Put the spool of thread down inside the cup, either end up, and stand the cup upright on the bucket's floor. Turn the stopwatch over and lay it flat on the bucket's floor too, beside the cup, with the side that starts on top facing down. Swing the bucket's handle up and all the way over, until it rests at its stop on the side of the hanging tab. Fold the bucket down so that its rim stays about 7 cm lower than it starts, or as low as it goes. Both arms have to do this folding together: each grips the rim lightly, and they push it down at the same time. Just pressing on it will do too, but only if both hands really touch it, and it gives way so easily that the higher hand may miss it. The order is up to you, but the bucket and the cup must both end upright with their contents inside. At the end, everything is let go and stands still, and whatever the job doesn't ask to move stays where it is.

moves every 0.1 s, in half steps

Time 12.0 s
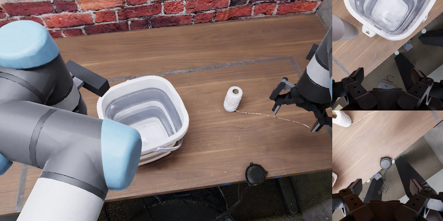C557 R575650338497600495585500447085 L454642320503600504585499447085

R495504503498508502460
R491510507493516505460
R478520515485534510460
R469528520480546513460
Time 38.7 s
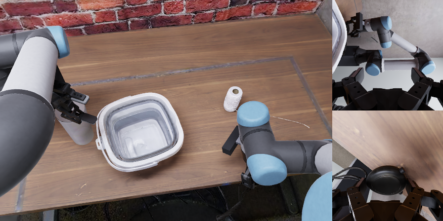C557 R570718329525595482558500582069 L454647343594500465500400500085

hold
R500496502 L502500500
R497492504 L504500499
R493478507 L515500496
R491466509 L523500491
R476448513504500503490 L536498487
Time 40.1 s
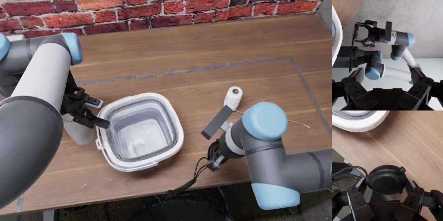C557 R533687334482595524565493576069 L463648340594500465500400500085

R364416506541494556490 L505496497
R362414505537488557490
R364416506535484557490
R364414504533478557490
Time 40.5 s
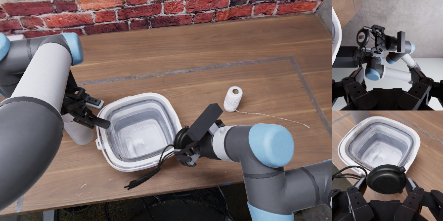C557 R508671336448574542561497579069 L463647339594500465500400500085

R365414500529476554490
R367414498525472552490
R369416498525468550490
R389430497521468541490
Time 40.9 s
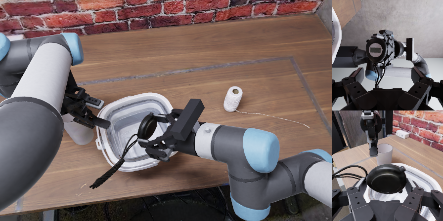C557 R484656336421545541546501589069 L463647339594500465500400500085

R408444494518472533490
R443466492509482519490
R464478495506488513490
R486490498503494506490
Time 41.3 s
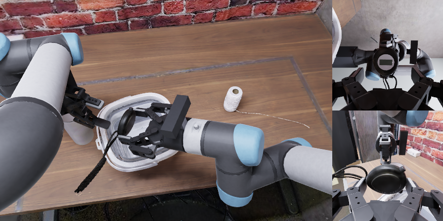C557 R474650336411532534536500593069 L463647339594500465500400500085

R492494499
hold
hold
hold
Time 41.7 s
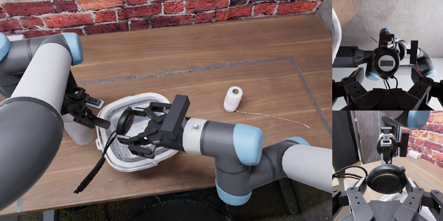C557 R474649336411531533535500594069 L463647339594500465500400500085

L504502499500500500485
L510502497500498500485
L521502495500498500486
L529502494
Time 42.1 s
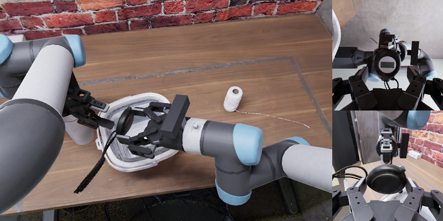C557 R474649336411531533535500594069 L466648339594500466500400500070

L536502491
L536502491502498500500
L534502490
L530502490
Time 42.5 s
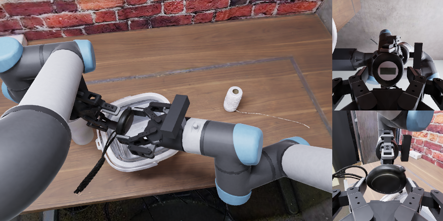C557 R474649336411531533535500594069 L472648337594500467500400499070

L523502491
L519500493
L510500497
L506500499
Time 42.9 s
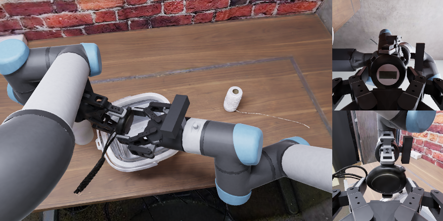C557 R474649336411531533535500594069 L475648335594500467500400499070

hold
hold
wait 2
R500500500500500500516 L500500500500500500482
R500500500500500500516 L500500500500500500482
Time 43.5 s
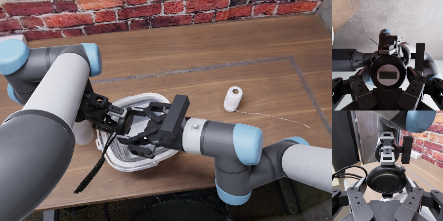C557 R474649336411531533535500594073 L476648335594500467500400499064

R500500500500500500516 L500500500500500500483
R500500500500500500507 L500500500500500500493
L500500500500500500493
L500500500500500500493
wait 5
R506498499
R511496495
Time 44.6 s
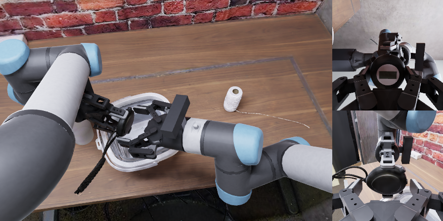C557 R474649335411531533535500594085 L476648335594500467500400499059

R529490492500500498500 L495502503502502500490
R546488490501502496500 L489502505504502501490
R567492499512502487500 L487508508514510500490
R575500510521504481500 L485514510522516501490
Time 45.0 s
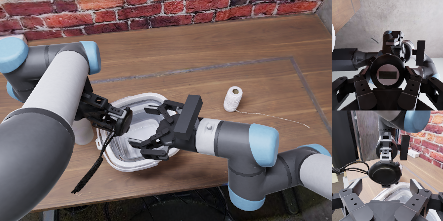C557 R482647334412533535535495593085 L474649336593502463500400494059

R580516533535500464500 L490524511536528501490
R580530549543500453500 L494530511544536502490
R582542566549492440500 L502536512552542501490
R581544570547488436500 L504538513552544503490
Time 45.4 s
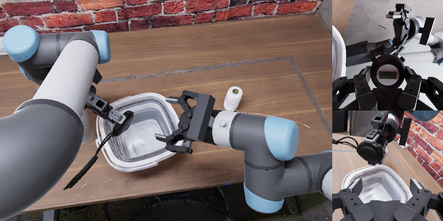C557 R497653343424548544526460588085 L474654338582517446497406466059

R581544572542478431500 L507540511552544503490
R581544570540474431500 L506540513552546503490
R581542570534466432500 L506538513554546503490
R579542569529464433500 L506536515554548503490
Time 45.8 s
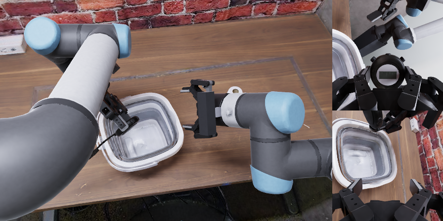C557 R511661356441567545487437576085 L475661340564539434485422440059

R577542569523456435500 L506534515552546503490
R576542567521452434500 L506536515552548503490
R576542565515446437500 L506536515552546505490
R576540565510444441500 L506536515552548507490
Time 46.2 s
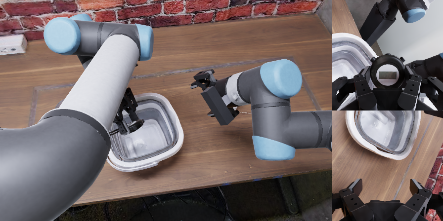C557 R524668368459583538440444557085 L476668343542563435466444424059

R576540563506440444500 L506536515552546507490
R574540563503436446500 L506536515552548507490
R573540560499434449500 L506538515554546507490
R571538560494432453500 L508538517554546507490
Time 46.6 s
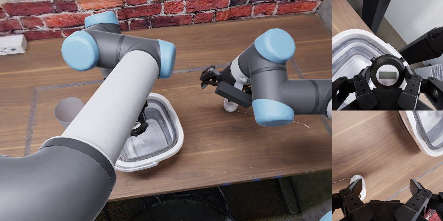C557 R537676379475593526408469523085 L477675346521584450445468423059

R571538558490430458500 L508538517554544507490
R569538558487428462500 L507536519553544509490
R569536554485428466500 L507536519553542509490
R565534553484428470500 L507534519553542511490
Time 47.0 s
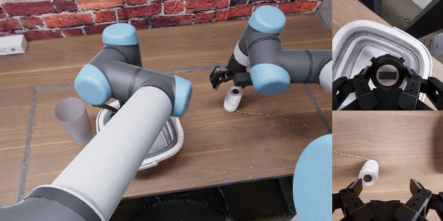C557 R549682390491599510402493479085 L479682349506597478426490433059

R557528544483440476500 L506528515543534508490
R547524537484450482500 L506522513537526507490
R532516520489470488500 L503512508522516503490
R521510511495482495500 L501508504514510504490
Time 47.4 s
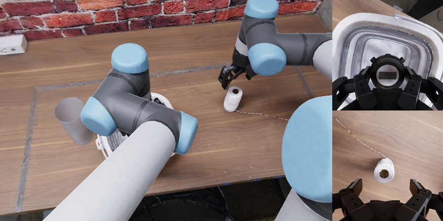C557 R556686396500600500412500452085 L480686351501600498417500444059

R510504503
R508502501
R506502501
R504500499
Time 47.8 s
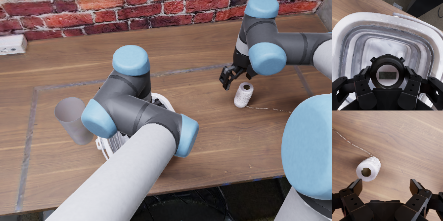C557 R556686396500600500413500451085 L480686352500600500416500445059

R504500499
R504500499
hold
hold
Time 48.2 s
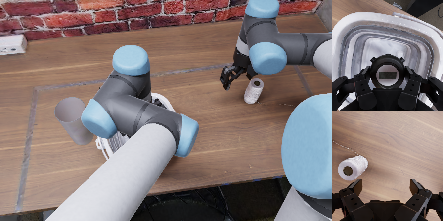C557 R556686396500600500413500451085 L480686352500600500416500445059

hold
hold
L500508500
L502518500
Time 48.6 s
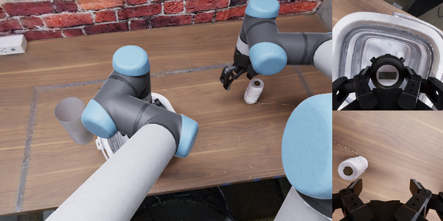C557 R557686396500600500413500451085 L480687352500600500416500445059

L502538498
L503554496
L503574492
L503584490
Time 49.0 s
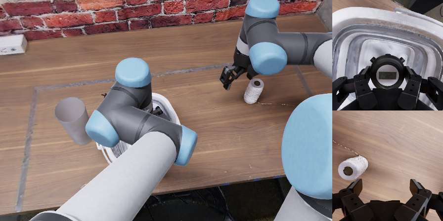C557 R557686396500600500413500451085 L480697351500600500416500446059

L503582490498498500490
L503576492
L503560492
L501552492
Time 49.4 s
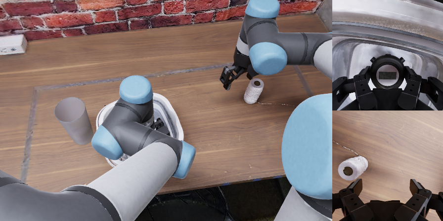C557 R557686396500600500413500451085 L481709349500600500416500445059

L501538494
L501534496
L503528496
L503526496
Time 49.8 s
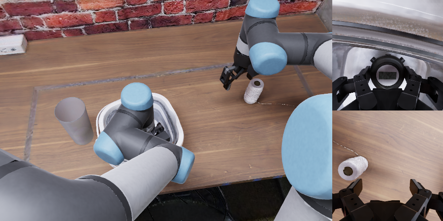C557 R557686396500600500413500451085 L481714349500600500416500445059

L503518496
L501514496
L500508498
L500506498
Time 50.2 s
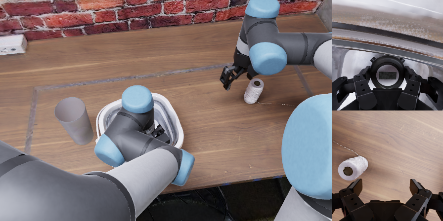C557 R557686396500600500413500451085 L481716349500600500416500445059

hold
hold
R509500505500496500500 L500502500500498500514
R519500509500492500500 L500502500500500500509
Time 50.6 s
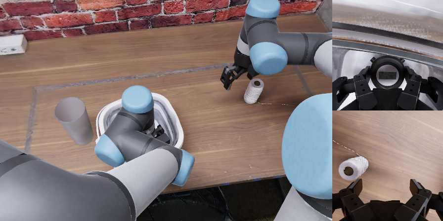C557 R558686396500600500414500450085 L481716348500600500417500445063

R538500517500480500500 L500498500500500500509
R551502525500474500500 L500494500
R568502534500466500500 L502480500
R576502537500462500500 L502466502
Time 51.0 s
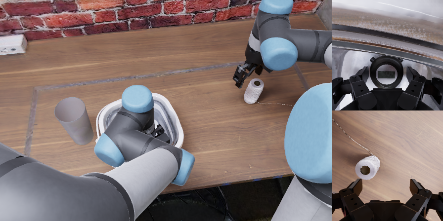C557 R566686400500600500421500438085 L481716348500600499417499445068

R568500532500466500500 L501436506
R555502526500474500500 L501416510
R530502516500486500500 L496390514
R517502510500492500500 L492380515500498498500
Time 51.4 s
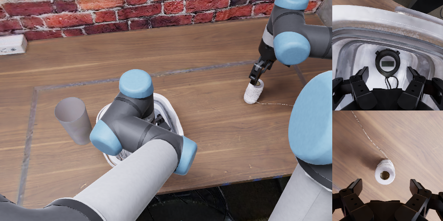C557 R576686404500600500434500425085 L481700349500600499417499445068

R503502506 L469378520494494497500
R503502505 L451384522488490496500
R501502504 L418398527479482493500
R499500504 L397410528473478488500
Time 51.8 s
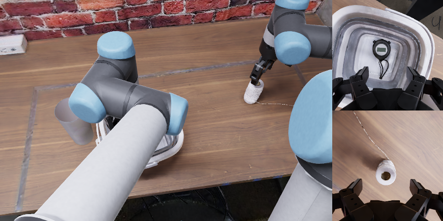C557 R577686404500600500435500424085 L471680353503599489421496439068

R499500504 L377424532466474483500
R499500504 L369432531463472479500
L364442532462470471500
L362450532460470464500
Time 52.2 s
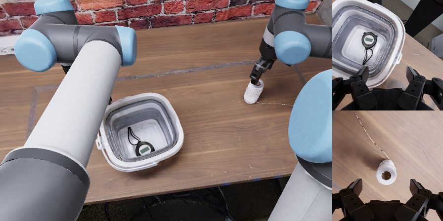C557 R577686405500600500435500424085 L447668359522592468432491428068

L364466532462468454500
L364478532463466448500
L375508527468464441500
L385530527470462435500
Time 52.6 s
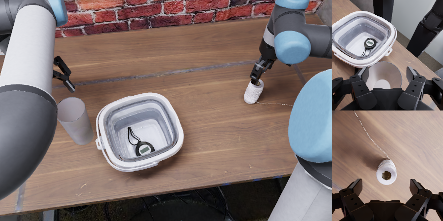C557 R577686405500600500435500424085 L426665363553573457444492418068

L410568522475462432500
L427592520479460433500
L456620512484462441500
L470630510487462448500
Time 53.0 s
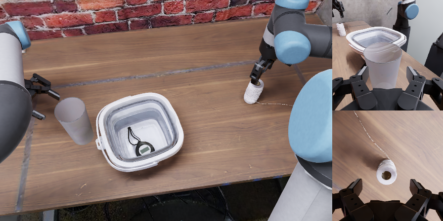C557 R577686405500600500435500424085 L412683367589534468467500406068

L491622505489470460500
L498608500492474469500
L505572497495484481500
L503548496498488488500
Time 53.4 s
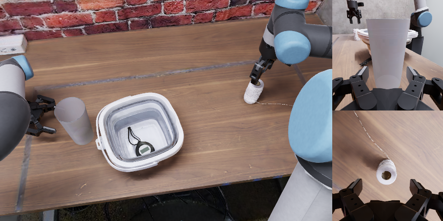C557 R577686405500600500435500424085 L412701368597515481480500402068

L500520498499496496500
L498510498
L496502497
L496502497
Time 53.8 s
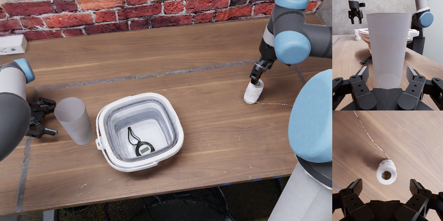C557 R577686405500600500435500424085 L413702368597514482482500402068

L496502497
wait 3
R500504500 L504502499500500500517
R500508500 L510502497500500498517
R500518500 L523500495500500498516
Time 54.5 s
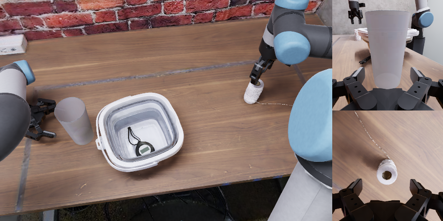C557 R577687405500600500435500424085 L413703367597513482482500402083

R500526498 L531498496
R500532498 L541498494
R501534496 L545498494
R499534496 L547496494
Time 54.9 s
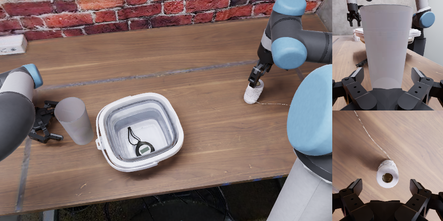C557 R577692405500600500435500424085 L420704365598513482482500402085

R499534494 L547496496
R501532496 L545496496
R501530496 L543496496
R501524496 L533496496
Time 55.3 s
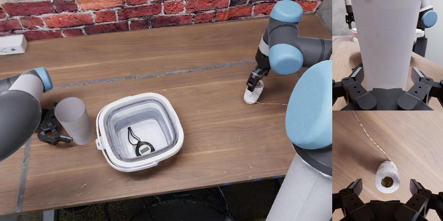C557 R577697405500600501435500424085 L428705364598513482482500402085

R501520494 L527494498
R501514494 L516494500
R501510494 L512494502
R501506496 L506494503
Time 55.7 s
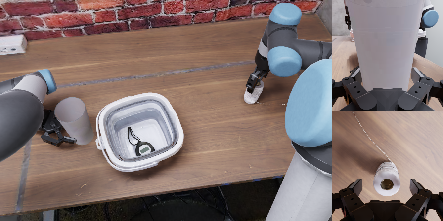C557 R577698405500600500435500424085 L430705363598513482482500402085

R501504496 L504494503
R501504496 L504492503
R501502496 L504492503
L502494502
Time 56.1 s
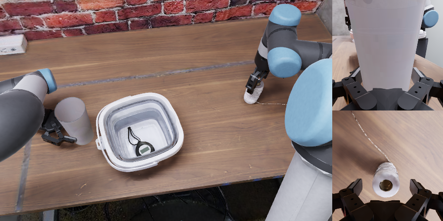C557 R577699405500600500435500424085 L430704364597513482482500402085

hold
hold
hold
R502500500500500500460 L500500502500500500460
R502500500500500500460 L500500502500500500460
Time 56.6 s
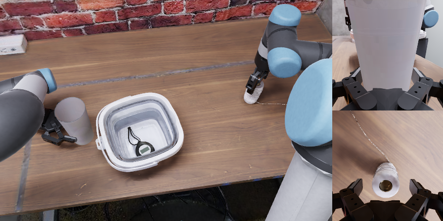C557 R577699405500600500435500424076 L430704364597513482482500402081

R502500500500500500460 L500500500500500500460
R500500500500500500460 L500500500500500500460
R500500500500500500460 L500500500500500500460
R500500500500500500460 L500500500500500500460
